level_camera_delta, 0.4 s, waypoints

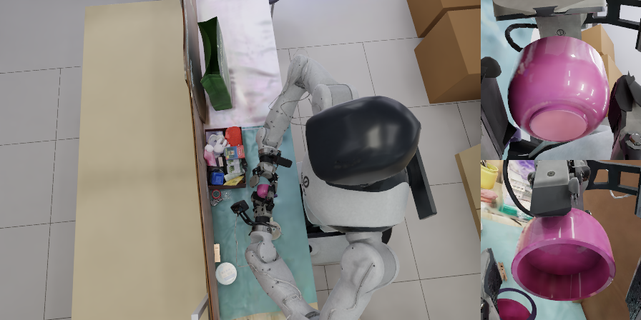R 96 1222 221, -11 -22 -97, -88 -43 19, 91. L 97 1223 217, 10 22 97, 55 -83 13, 67. Camera 1489, 0 96 27, 100 0 0

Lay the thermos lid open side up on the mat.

R500501496500499500446 L500500500500500500458
